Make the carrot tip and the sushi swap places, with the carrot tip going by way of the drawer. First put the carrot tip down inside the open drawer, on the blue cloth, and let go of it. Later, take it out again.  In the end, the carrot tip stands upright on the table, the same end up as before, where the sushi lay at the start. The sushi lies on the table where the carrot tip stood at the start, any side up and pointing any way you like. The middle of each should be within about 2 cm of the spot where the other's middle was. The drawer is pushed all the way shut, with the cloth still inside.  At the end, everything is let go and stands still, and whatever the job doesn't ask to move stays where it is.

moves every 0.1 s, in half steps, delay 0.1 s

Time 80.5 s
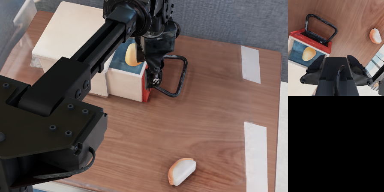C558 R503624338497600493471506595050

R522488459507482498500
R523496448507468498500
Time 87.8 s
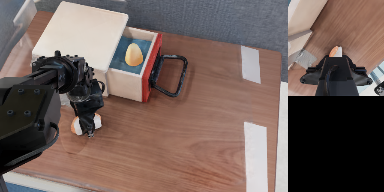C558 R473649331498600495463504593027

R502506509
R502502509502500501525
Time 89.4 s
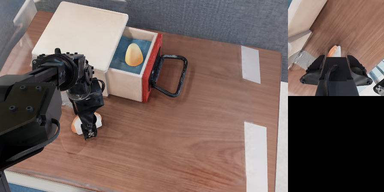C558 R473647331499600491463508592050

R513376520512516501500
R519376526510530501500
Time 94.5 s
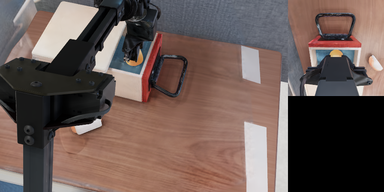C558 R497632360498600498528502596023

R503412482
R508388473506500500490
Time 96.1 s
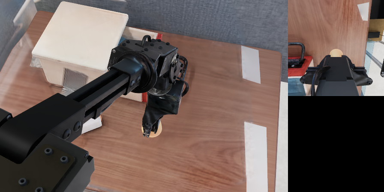C558 R506633322496600494527507596023

R542512448507502498490
R530502467507502496490
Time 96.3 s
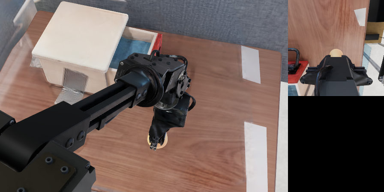C558 R509636316495600494527507596023

R527504472507502496490
R529510471507500496490
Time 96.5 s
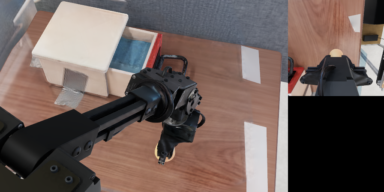C558 R511637313495600494527507596023

R529512471506504495490
R524512480506502495490
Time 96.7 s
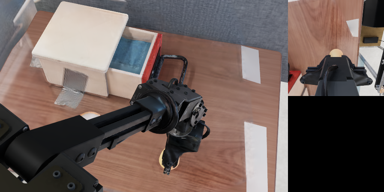C558 R514640310496600496528505596023

R518514487
R515514490
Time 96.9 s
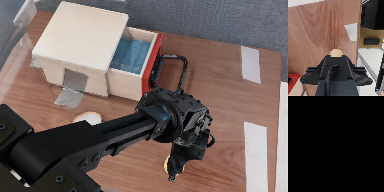C558 R515641308497600497528503596023

R510508495
R507512498
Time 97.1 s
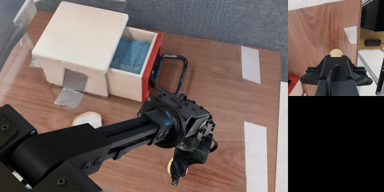C558 R516642307498600498528502596023

R506514500
R505516497
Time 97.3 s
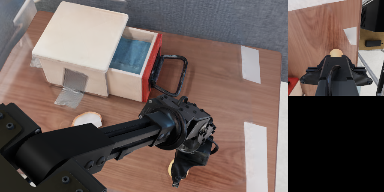C558 R516643307498600498528502596023

R504512499
R504512499
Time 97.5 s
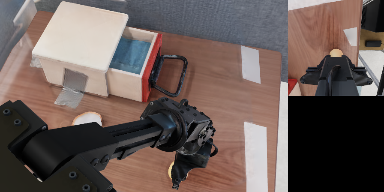C558 R516644307498600498528502596023

R504512501
R504510501
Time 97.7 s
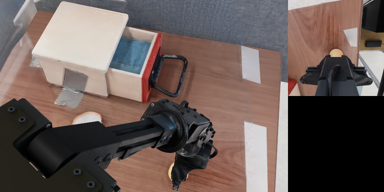C558 R516645307498600498528502596023

R504504501500500500528
R504500501500500500528
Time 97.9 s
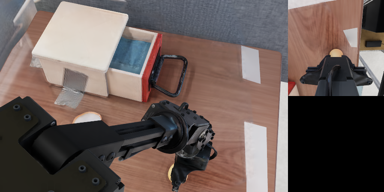C558 R516646307498600498528502596025

R503500503500500500523
R503500503502500501505
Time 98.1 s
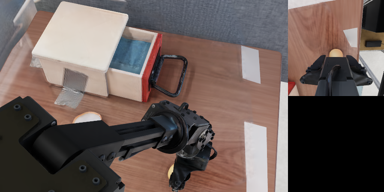C558 R516646307498600498528503596049

R506500502
R503498503
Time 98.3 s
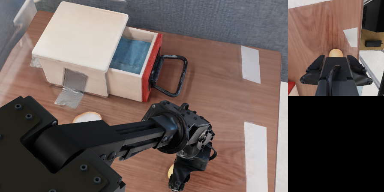C558 R516646307497600498528503596050

R504498501
hold
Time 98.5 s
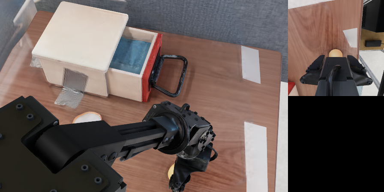C558 R516646307497600498528503596050

hold
hold
hold
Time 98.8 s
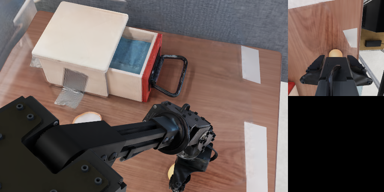C558 R516646307497600498528503596050

R499472502
R499444502
R509414526501500496470
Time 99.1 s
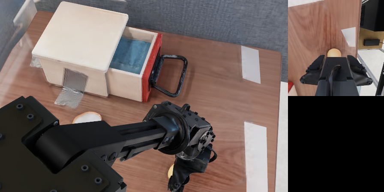C558 R515645305493600494527508596050

R522392552507500491470
R528422570509500490482
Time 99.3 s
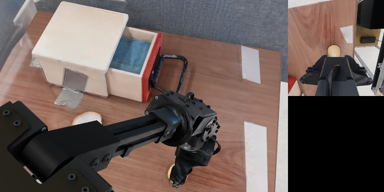C558 R518636309493600494530508595023

R526456576509498492500
R521478579504496495500
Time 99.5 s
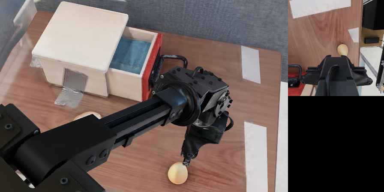C558 R521630316498600499530502595021

R513496549
R510508546
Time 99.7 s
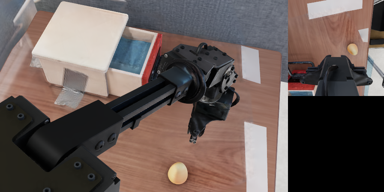C558 R523629322498600499529501596021

R516510561
R520516574
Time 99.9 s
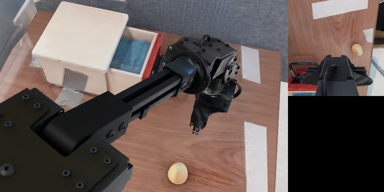C558 R525629327498600500530501595021

R510514546
R508520546
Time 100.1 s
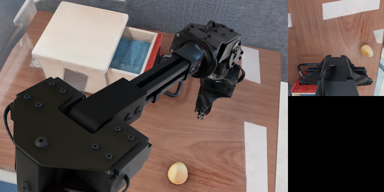C558 R527631332498600499529501596021

R511526557
R512534568
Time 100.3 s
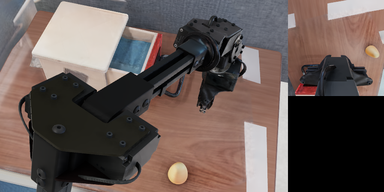C558 R529632336498600500530501595021

R502526544
R496536536
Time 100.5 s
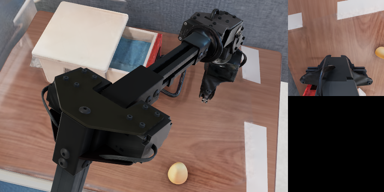C558 R530636341498600499529501596021

R493550540
R490554541
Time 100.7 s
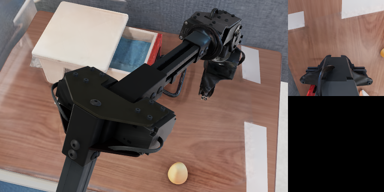C558 R530639344497600499530502595021

R472538533
R458520530
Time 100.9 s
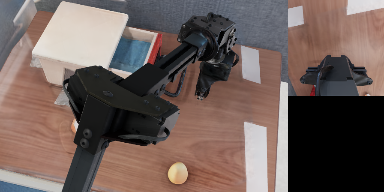C558 R528645347496600497530504595021

R453506526
R450502521
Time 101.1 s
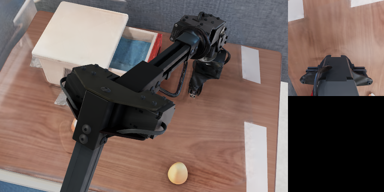C558 R525645351497600498530502595021

R444498519
R434498521
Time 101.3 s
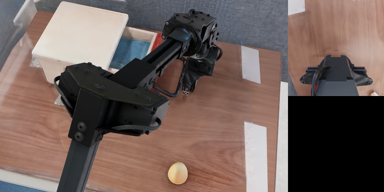C558 R524646351498600498531503595021

R421494527502494501500
R423490528502492501500
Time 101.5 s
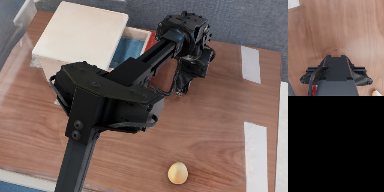C558 R520648352498600496532504595021

R435488523502494499500
R448486521502494499500
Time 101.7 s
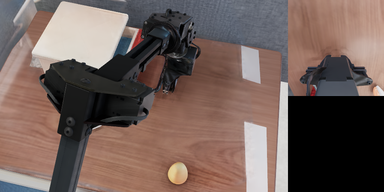C558 R513649354497600495531505595021

R455484518504494499500
R462482516504496499500
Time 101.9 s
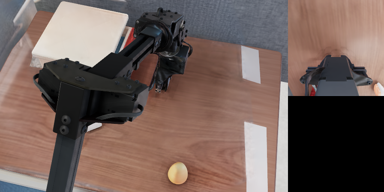C558 R511649354497600495531506595021

R462482516504496499500
R466482515504496499500
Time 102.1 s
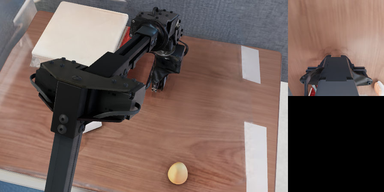C558 R509649355497600495531506595021

R469480514505496497500
R466480515505496497500
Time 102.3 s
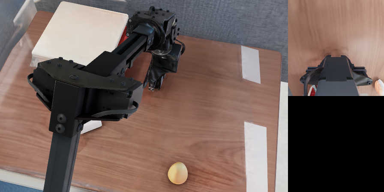C558 R508649355497600495531506595021

R466480515504496499500
R471480515505496497500
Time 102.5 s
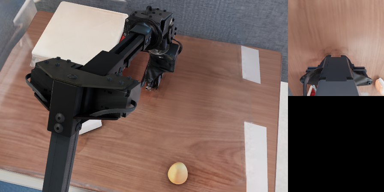C558 R507650355497600495531506595021

R476480512505496497500
R480480511505496497500
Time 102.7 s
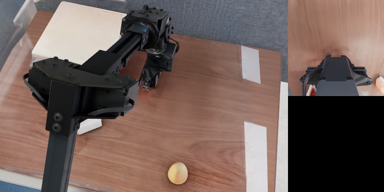C558 R506650356497600495531506595021

R481480509505496497500
R483480510504496499500
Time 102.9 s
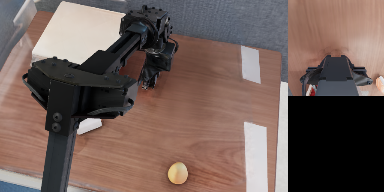C558 R506650356497600495531506595021

R483480510504496499500
R485482508504496499500
